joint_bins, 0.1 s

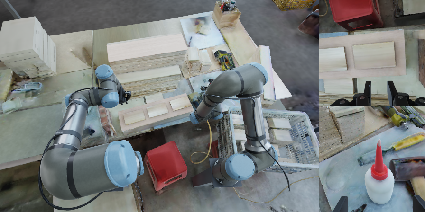R joints -70 -139 -126 33 63 31, 635 -377 123, 68 -26 -68, -35 -94 0, 87. L joints -78 -81 -126 -62 83 181, 411 257 335, 2 -10 -99, -19 98 -10, 26. Camera -111 49 1242, 47 -1 -88, -3 -100 0

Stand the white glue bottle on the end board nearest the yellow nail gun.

126 124 134 127 130 126 240 128 128 128 128 128 128 74
